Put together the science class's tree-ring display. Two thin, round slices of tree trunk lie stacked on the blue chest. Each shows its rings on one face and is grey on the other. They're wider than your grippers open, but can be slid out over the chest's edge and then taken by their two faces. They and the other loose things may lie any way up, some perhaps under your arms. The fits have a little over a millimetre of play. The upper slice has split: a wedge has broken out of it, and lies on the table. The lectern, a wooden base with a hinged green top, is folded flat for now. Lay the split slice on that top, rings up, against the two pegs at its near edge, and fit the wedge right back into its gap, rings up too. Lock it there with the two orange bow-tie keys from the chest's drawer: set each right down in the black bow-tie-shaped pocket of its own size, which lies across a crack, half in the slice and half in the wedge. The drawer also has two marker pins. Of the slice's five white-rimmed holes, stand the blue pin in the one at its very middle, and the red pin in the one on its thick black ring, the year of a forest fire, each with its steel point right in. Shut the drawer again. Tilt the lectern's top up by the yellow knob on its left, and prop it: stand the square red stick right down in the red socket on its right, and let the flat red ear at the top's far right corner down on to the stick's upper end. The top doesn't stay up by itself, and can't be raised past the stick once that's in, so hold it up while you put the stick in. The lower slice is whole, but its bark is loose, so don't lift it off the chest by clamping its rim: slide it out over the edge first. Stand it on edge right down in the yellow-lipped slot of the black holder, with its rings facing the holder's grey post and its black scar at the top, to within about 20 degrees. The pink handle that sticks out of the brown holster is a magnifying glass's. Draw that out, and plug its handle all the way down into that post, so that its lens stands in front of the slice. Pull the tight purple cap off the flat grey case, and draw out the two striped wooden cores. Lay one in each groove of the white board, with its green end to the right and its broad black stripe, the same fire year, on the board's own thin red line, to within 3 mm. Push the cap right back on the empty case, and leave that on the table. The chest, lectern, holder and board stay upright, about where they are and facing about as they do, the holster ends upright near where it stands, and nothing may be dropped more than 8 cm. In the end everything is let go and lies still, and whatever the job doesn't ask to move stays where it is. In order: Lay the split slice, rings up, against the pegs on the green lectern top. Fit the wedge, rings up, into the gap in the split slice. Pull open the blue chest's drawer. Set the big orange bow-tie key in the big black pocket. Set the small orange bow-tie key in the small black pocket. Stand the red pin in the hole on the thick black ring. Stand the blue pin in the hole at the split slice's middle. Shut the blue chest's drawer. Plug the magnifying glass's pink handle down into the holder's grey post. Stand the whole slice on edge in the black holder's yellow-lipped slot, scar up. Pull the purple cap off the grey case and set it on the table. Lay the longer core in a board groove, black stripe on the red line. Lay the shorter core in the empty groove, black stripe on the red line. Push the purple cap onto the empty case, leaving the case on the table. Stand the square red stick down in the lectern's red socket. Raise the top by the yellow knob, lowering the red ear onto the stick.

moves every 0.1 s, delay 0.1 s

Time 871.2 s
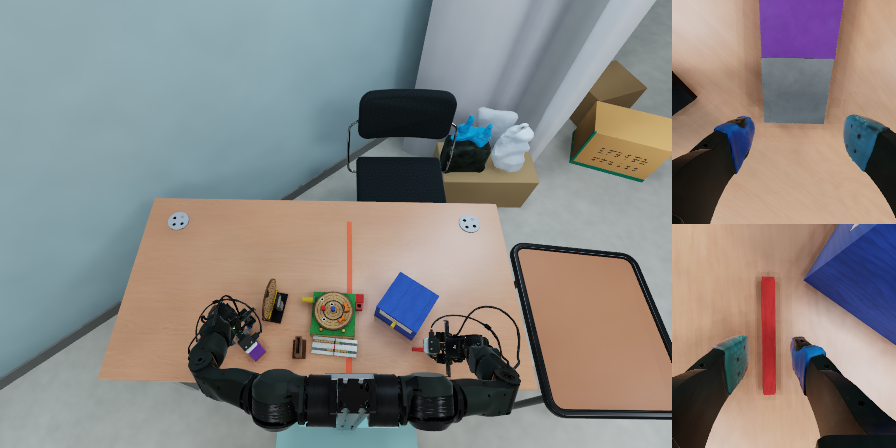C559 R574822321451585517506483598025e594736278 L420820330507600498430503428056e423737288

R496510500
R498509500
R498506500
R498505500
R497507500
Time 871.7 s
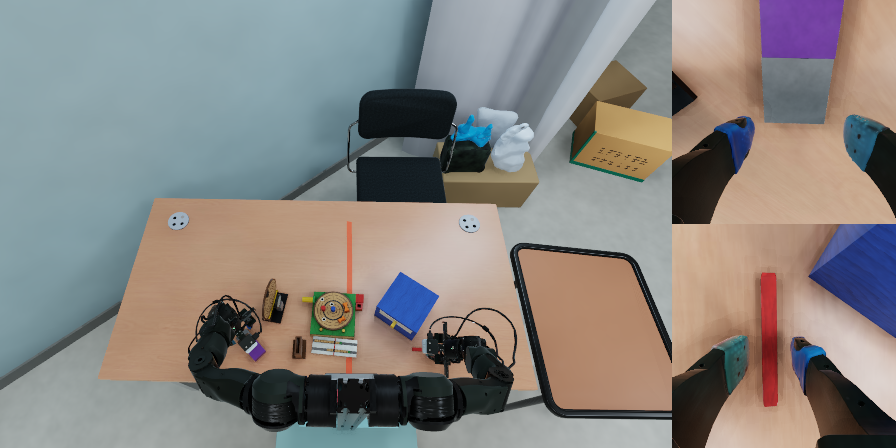C559 R573826321451585518507483598025e592740279 L420820330507600498430503428056e423737288

R497507500
R497503500
hold
R499501500500499500475
R498501500500499500475
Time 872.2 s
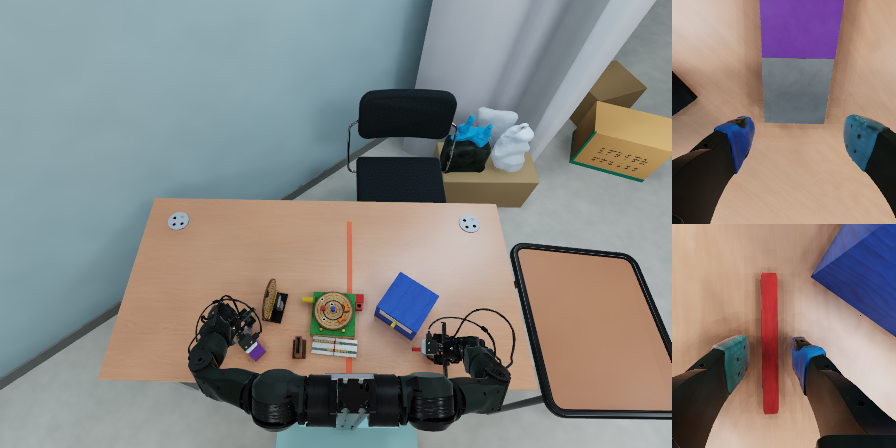C559 R573828321450585517506483598018e591741280 L420820330507600498430503428056e423737288

R498500500500499500488
R498500499499500500492
R499501499499500500492
R499500500500500500492
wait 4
R501487499 L515494499506498496468
R503473499 L531487498511497491468
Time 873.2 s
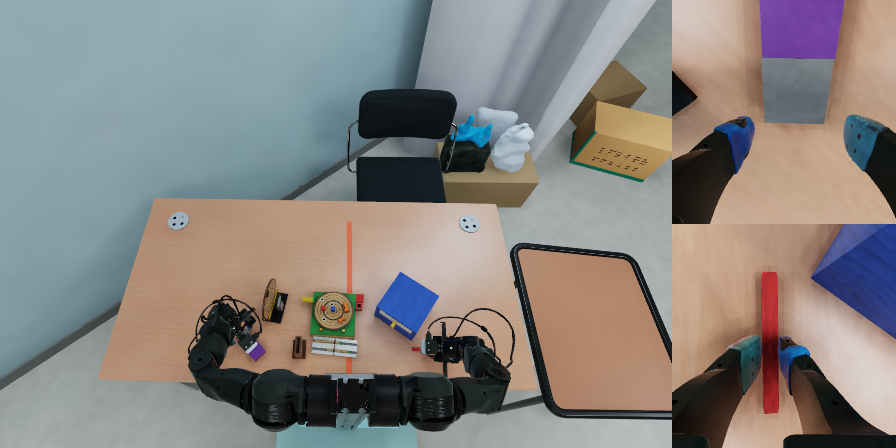C559 R572827321451585517506484598009e592739280 L422819331509600500431506428050e422736286

R513459504502505500492 L547478497516497486482
R521453508505509500492 L556473499520495484500
R524448510507511499492 L563470499521496482500
R525447511507512499492 L564471498521496482500
R500449515504512500492 L564472498521495482500
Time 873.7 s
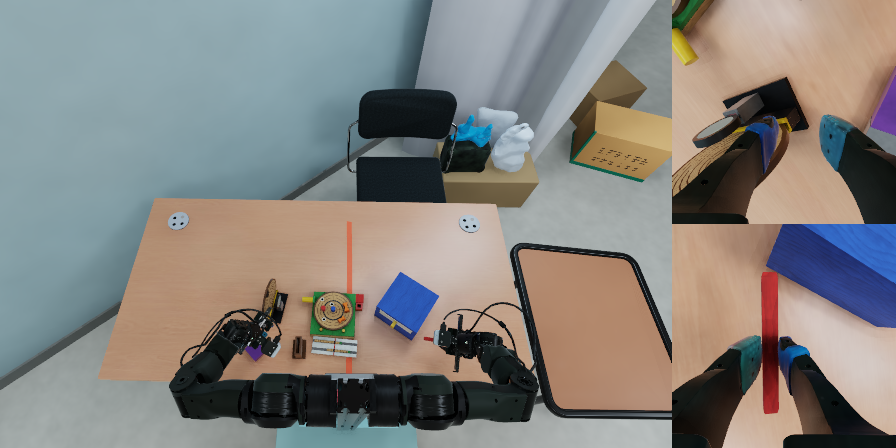C559 R581806325454584529520477595009e599724274 L448807333533588534446547430025e417730274

R476454519500514500492 L566474498521495481500
R452459519495509502492 L567477498522494480500
R446463518491504502492 L568480497522494480500
R442470519491500501492 L567484496522494479500
R439478518491497500492 L565487498522493479500
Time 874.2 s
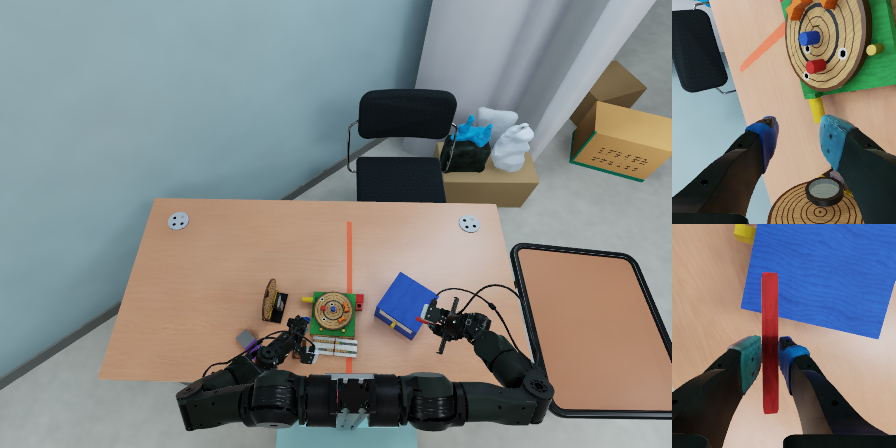C559 R567786333463588529538486591009e600717273 L481794334551551570475586455025e422738269

R437490515493495499492 L564488500522492480500
R438500514494494499492 L564488502522492480500
R437506510493495499492 L551493508516495485500
R438506509493495498492 L536500513508497492500
R450505508494496498492 L513501512504498498500
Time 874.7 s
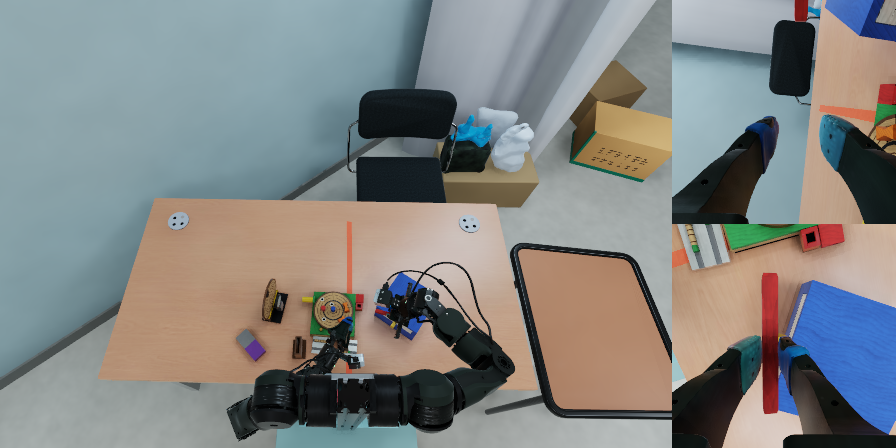C559 R536785339465593513530498595009e590736290 L512787336552506585510599487025e443760265

R460504507495497499492 L503501504
R481503505497499499492
R494501503e497496507 L499502500
R503501502e502495503
R503501501
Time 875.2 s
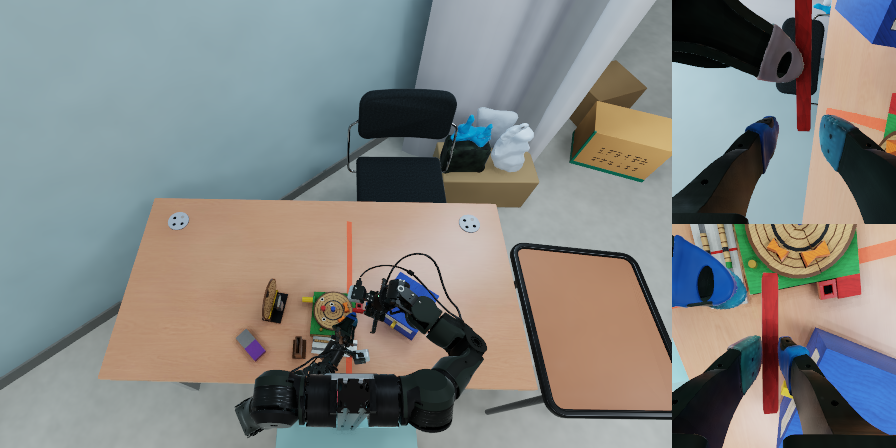C559 R522786340466594506525503597009e580742301 L514787338551503586511599490025e447762267

R502501501
R502501501
R502500501
hold
hold
hold
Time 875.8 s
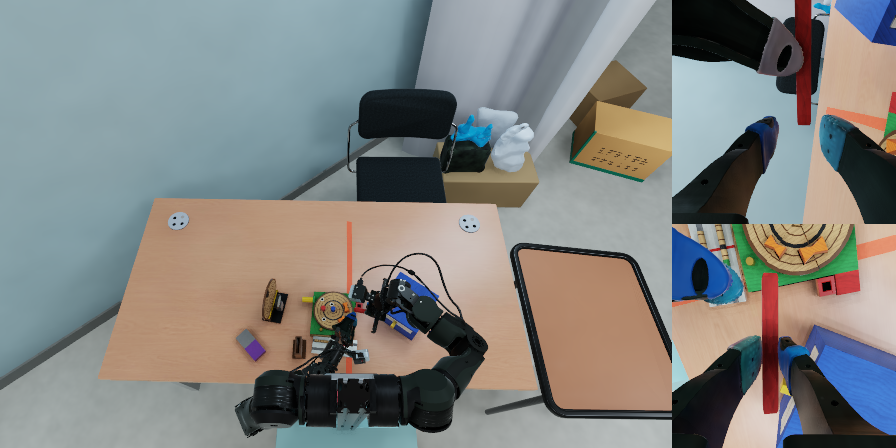C559 R523787341466594506526503597009e580741301 L514787338551503586511599490025e447762267

L502501504500500498500
L504502507500500497500
L504503508499499497500
L505501507499499497500
L505502506499500497500
L505501506
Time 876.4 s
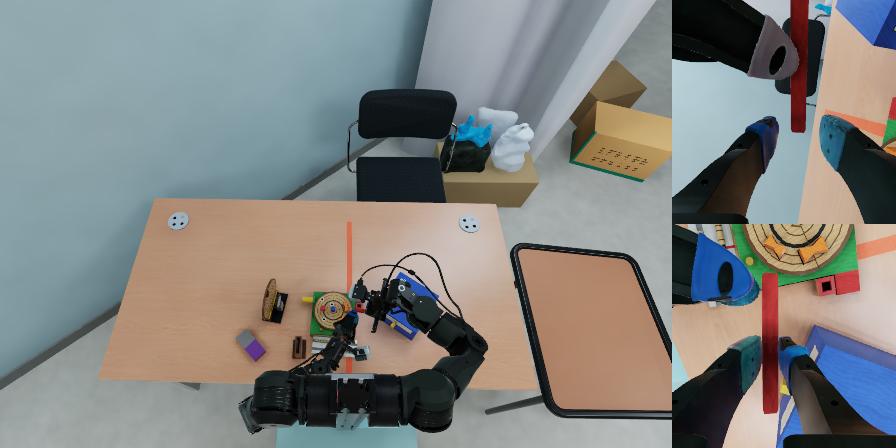C559 R523786341466594506526503597009e580741301 L515788341551502586514598489025e449763269

L504501507
L504500505
L502499502
L501500501
L501499500499500500475
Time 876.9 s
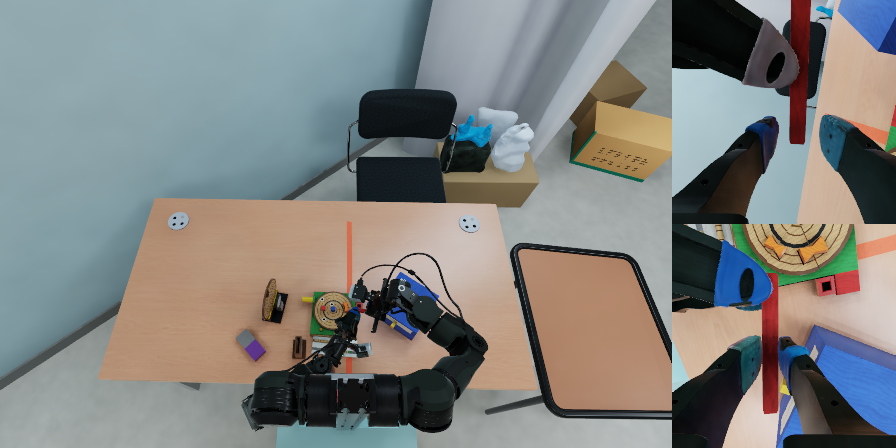C559 R523786341466594506526503597009e580741301 L516789343551501586515598489025e451764270

L501499500499500500475
L501500500499499500489
L500500500500499500492
L500500501500500500492
L500500501500500499492
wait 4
R499500500500500500514
R499500500500500500509
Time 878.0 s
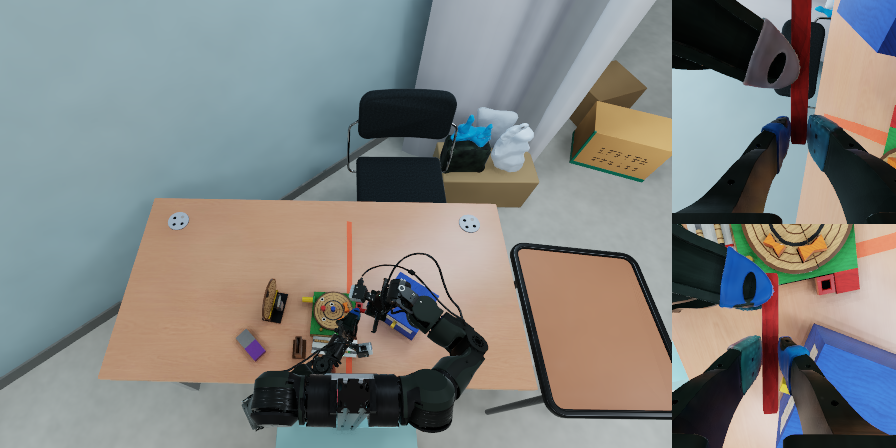C559 R523787341466594506526503597010e581740301 L517789343551502586516598489009e451764270

R506486499500502501505
R513471500500503502500e517480498
R512478500503512511504e524484483
R508493499504520518500
R506506490501522521500 L500511501495506501492
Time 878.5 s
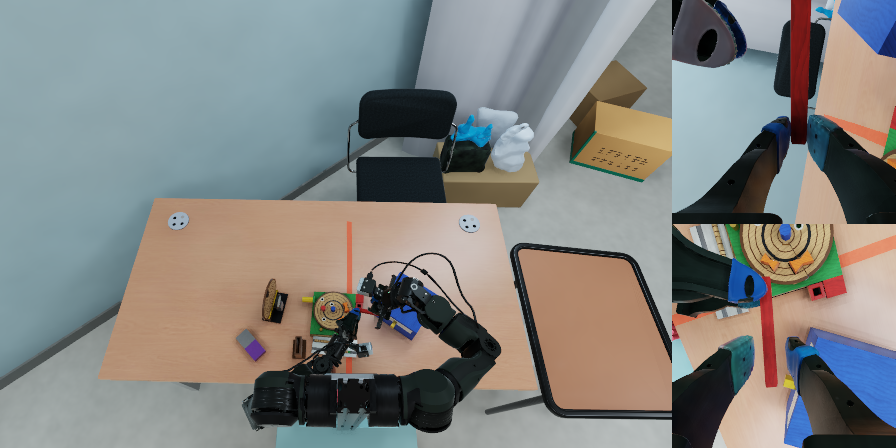C559 R525778341454588513538506592019e587736297 L517788343551502586516598489009e451764271

R505506491501523522500 L501522501489512502492
R505505492501522522500 L495527505485517501492
R505506491500522522500 L492527508482519498492
R498511495500517517500 L485515511483518493492
R492517498499512511500 L482504511483517488492
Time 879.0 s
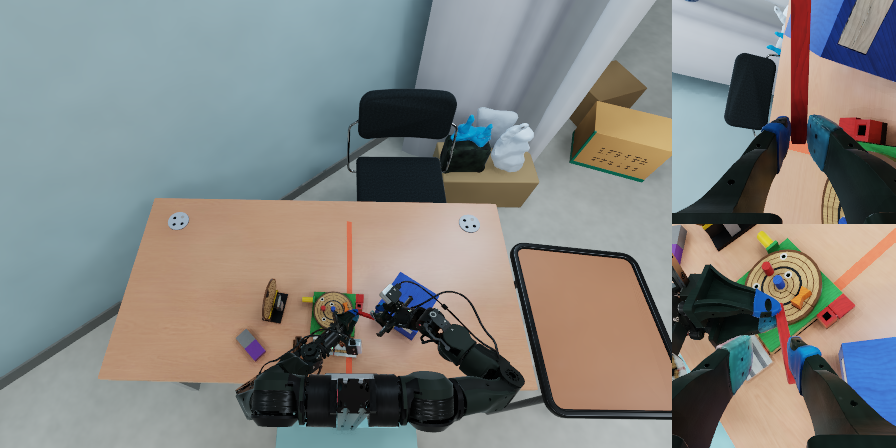C559 R526780339433563538565525572020e595735280 L516799344572517567515591461009e446762277

R492511500499506506500 L480494512487512488492
R498507498 L481489512490508489492
R501503500 L490492506495504494492
L495498504
hold
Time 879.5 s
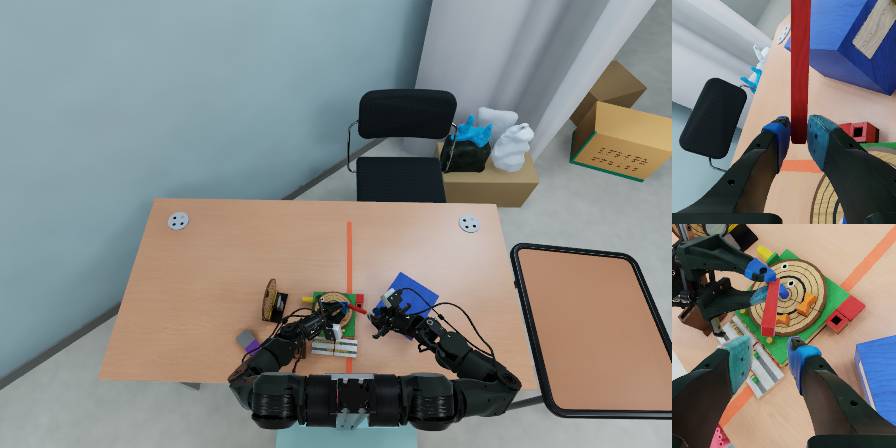C559 R524783338431558543568531566020e594737278 L509796348585514551522579443009e442758284

hold
hold
hold
hold
R496501502499501500500
R492502505498502500500
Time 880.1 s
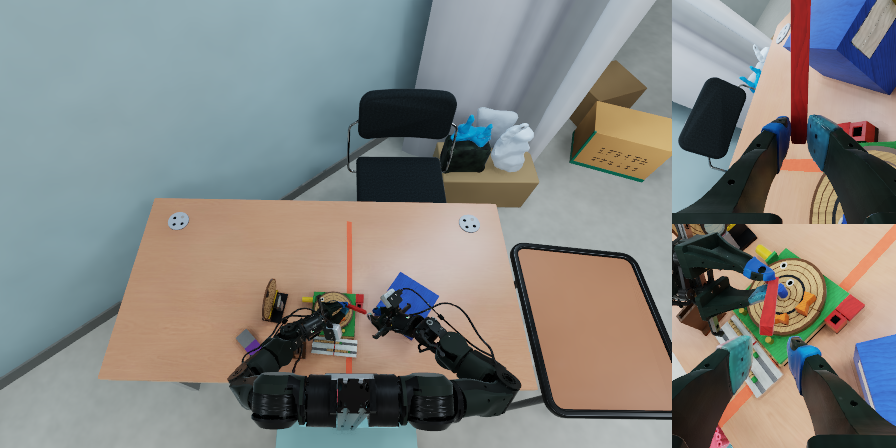C559 R524784339432559543568531566020e594738278 L509796348585514551521579442009e442758284

R491502505498502501500
R493501505
R495501505499502500500
R495502505
R495503504
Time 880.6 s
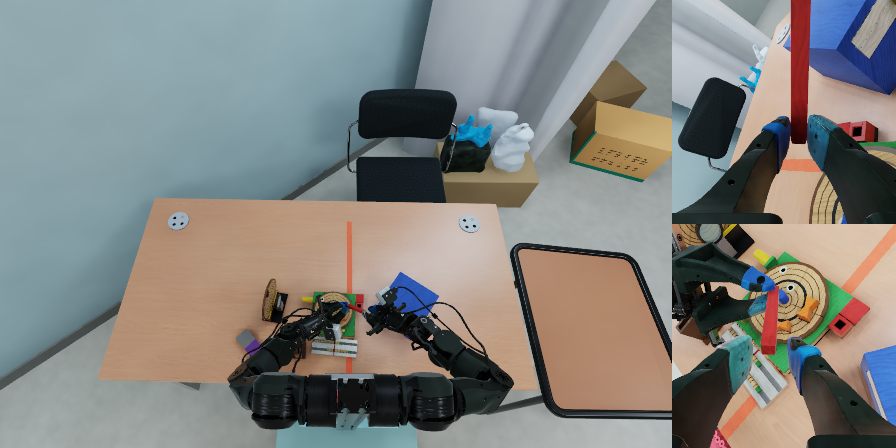C559 R521785341433559544570534563020e591741280 L509796348585515551521579442009e442758284

R496503502
R499501502
R500500501
R500500501500500499479
R500500500500500500479
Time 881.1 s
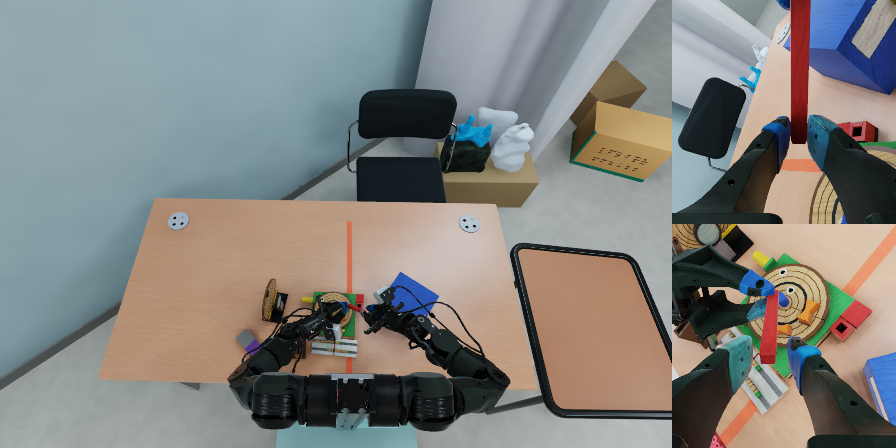C559 R520786341433560544571534562015e590742281 L509796348585515551521579442009e442758284

R500499500500500500492
R500500500500499500492
R500499500500500500492
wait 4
L500500500500500500514
L500500499500500500509
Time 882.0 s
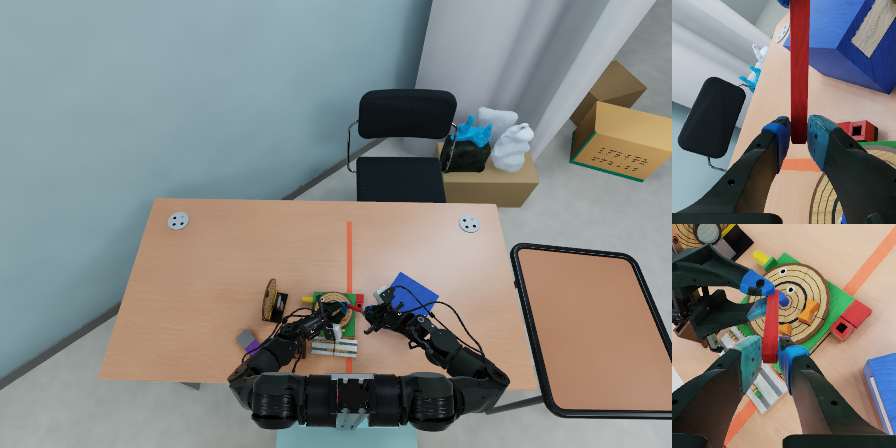C559 R520786341433560544571533562009e590742281 L509796348585515551521579442010e441758283

L488498493500500500505
L476496486
L459498492498496506519
L450500502496493510519
R505504495498505496492 L446505512496489515510
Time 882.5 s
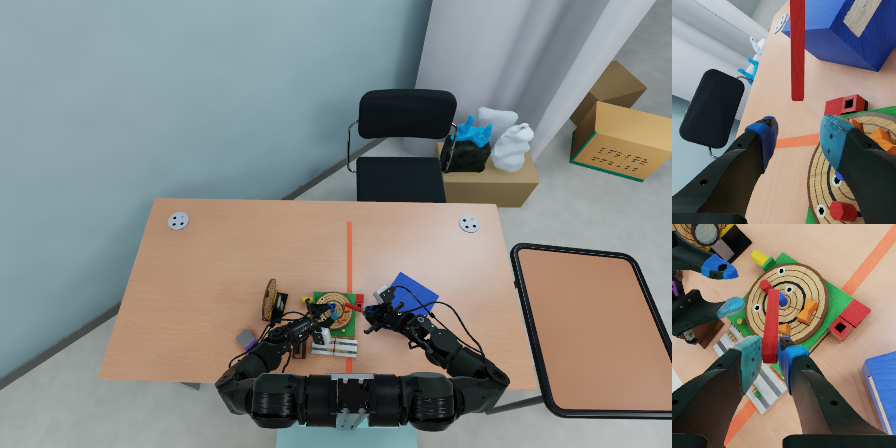C559 R520786342433560544571533562009e590742281 L497796346582520553519579441030e435754280

R512509491495511492492 L447512515495487519500
R517514484491516488492 L452520514495486521500
R520516482490520486492 L454525515496484524500
R519516480490521486492 L470534512496484525500
R518516480490521486492 L485539510497485524500
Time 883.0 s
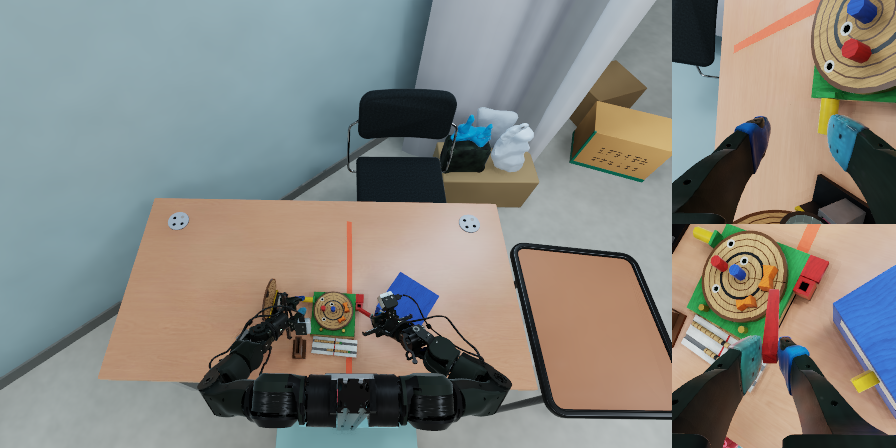C559 R529791337460576552590523536009e589744277 L471805354551551569504579439036e428748278

R517515481490521487492 L503535510497490514500
R518514483490522487492e453549457 L508528514498494508500
R517515483490522491492e452541461 L502515511500497504500
R515515483490518493492 L500506503
R508509490494509495492 L497502500
